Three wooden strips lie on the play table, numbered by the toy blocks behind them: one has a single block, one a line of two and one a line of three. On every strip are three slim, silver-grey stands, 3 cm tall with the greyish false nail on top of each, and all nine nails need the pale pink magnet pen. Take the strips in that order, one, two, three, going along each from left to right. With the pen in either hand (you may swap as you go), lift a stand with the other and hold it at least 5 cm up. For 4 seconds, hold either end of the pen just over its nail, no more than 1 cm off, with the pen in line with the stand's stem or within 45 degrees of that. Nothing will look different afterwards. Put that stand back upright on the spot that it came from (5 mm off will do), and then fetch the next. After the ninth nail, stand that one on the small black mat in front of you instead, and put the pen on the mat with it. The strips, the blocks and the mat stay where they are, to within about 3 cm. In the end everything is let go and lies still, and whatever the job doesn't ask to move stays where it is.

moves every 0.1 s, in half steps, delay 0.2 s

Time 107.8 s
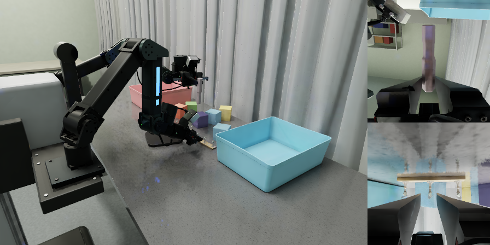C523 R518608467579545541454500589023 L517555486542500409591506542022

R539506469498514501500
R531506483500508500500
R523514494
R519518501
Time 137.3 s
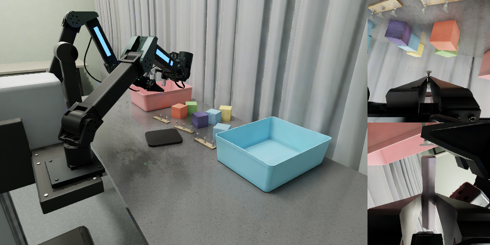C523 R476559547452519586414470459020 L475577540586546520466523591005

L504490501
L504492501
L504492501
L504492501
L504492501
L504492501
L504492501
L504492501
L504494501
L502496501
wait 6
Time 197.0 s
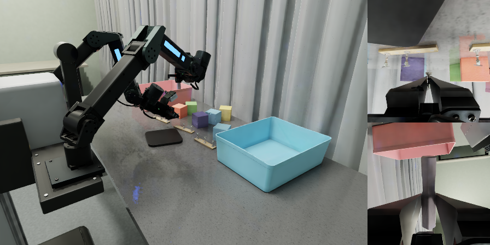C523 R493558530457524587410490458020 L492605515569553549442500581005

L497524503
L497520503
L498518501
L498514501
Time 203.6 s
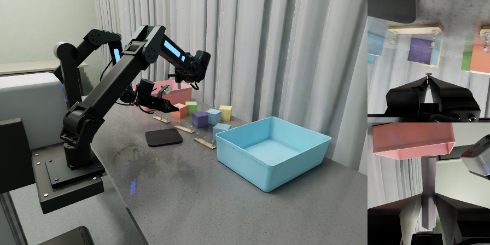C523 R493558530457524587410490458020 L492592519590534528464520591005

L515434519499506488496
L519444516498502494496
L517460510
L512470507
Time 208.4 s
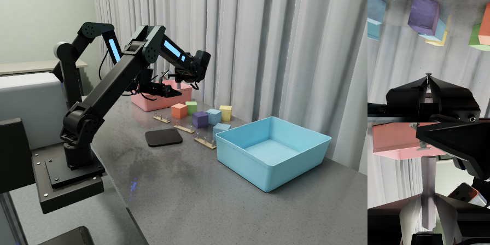C523 R493558530457524587410490458020 L497577524594527523470524592005

hold
hold
hold
hold
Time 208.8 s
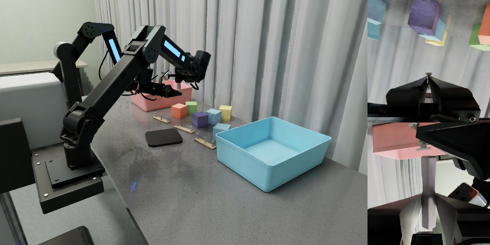C523 R493558530457524587410490458020 L497577524594527523470524592005

hold
hold
hold
hold
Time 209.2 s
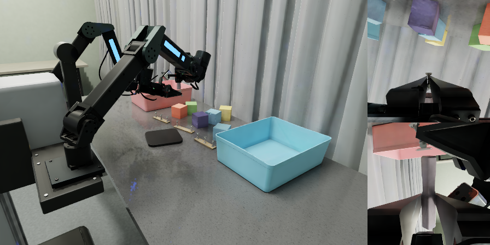C523 R493558530457524587410490458020 L497577524594527523470524592005

hold
hold
hold
hold
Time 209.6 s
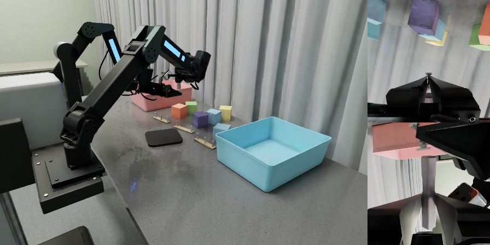C523 R493558530457524587410490458020 L497577524594527523470524592005

hold
hold
hold
L494514493
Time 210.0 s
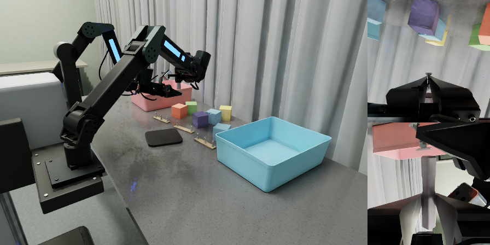C523 R493558530457524587410490458020 L497577524594527523470524592005

L487530489
L480554480501500502496
L478570471502498506496
L485544481
L497532482505492509496
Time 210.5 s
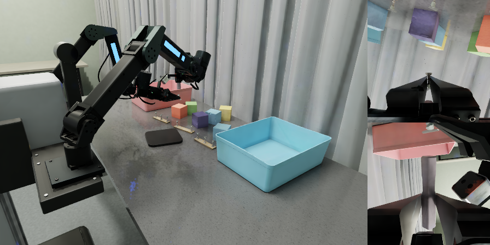C523 R493558530457524587410490458020 L494585521593528522471524592005

L509534479507488517496
L515552465508484529496
L518560460510482537496
L515558465510478539496
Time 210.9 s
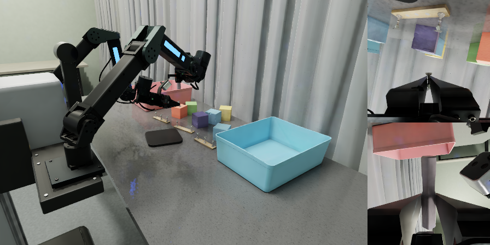C523 R493558530457524587410490458020 L496590515590535528464519591005

L513558470510478537496
L504562482508482529496
L495562491506488521496
L493554498504490515496
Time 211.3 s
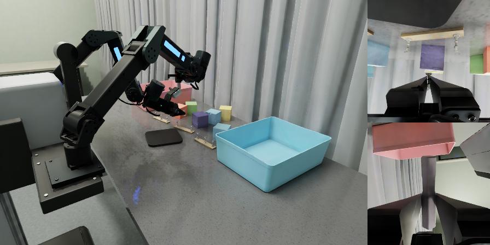C523 R493558530457524587410490458020 L501599508578549539453505588005

L496542499503492510496
L496534501503496503496
L492530502
L495524503
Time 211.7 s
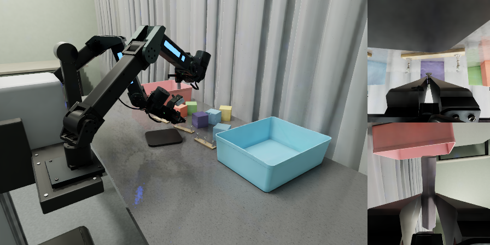C523 R493558530457524587410490458020 L501607507573553542450501586005

L497518505
L497514503
L495516503
L495518503
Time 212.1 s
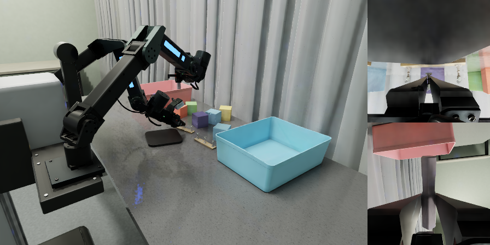C523 R493558530457524587410490458020 L500610507574553542450501586005

L495518503
L497512503
L497508503
L497506503
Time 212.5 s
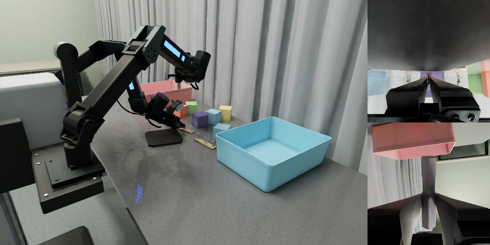C523 R493558530457524587410490458020 L500612507574553542450501586005

L494508502
L495508503
L495508503
L494508502
L495506503
L495506503
L495508503
L495506503
L494506502
L495506503
L495506503503498503520
L495506503503498503520
L494508502503498503513
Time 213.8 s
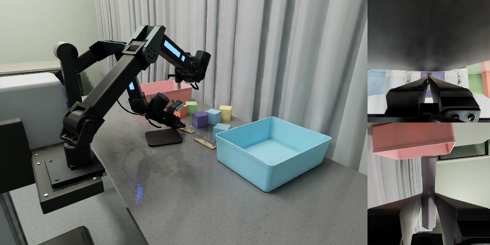C523 R493558530457524587410490458020 L501612507574553542450501586010

L494508502
L495506503
L493508504
L493508504
L482498496
L472492489
L470480481
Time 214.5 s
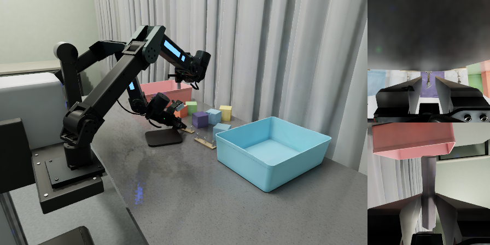C523 R493558530457524587410490458020 L499612507573553543449500586023

L470472475500500500500
L495478472500506500500
L519488470502510499500
L536504474501514502500
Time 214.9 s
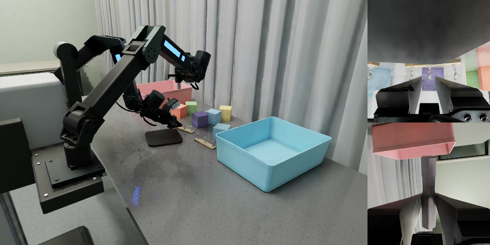C523 R493558530457524587410490458020 L496607503574553541451501587023

L540514479501514504500
L525520487502510506500
L514524498502504506500
L514524505
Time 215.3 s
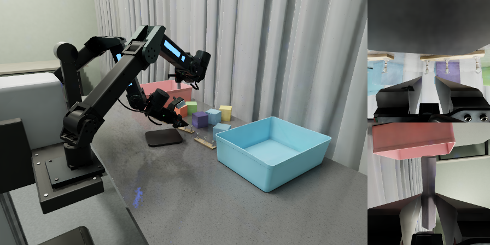C523 R493558530457524587410490458020 L504606498577553535458501591023

L512526507
L508522506
L505520505
L505518505
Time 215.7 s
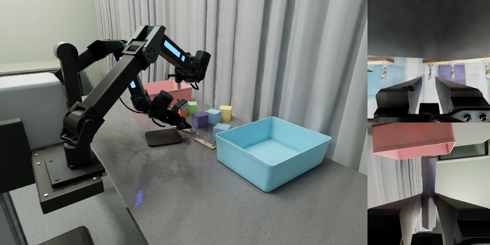C523 R493558530457524587410490458020 L507608499577553535458501591023

L505520505
L503520505
L502520506
L499516502
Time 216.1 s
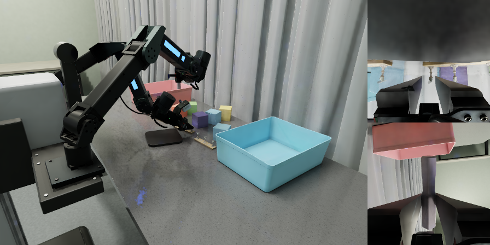C523 R493558530457524587410490458020 L509610500577553535458501591023

L496512501
L496510499
L496512499
L496510499
